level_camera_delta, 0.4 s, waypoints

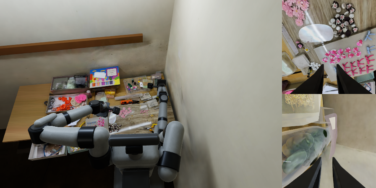R 156 1145 854, -1 47 89, 1 -89 47, 18. L -246 1069 508, -1 100 0, -14 0 -99, 20. Camera 1191, 0 84 54, 100 0 0

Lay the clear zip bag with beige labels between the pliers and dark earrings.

R506499508501501499501 L500500500500500500501
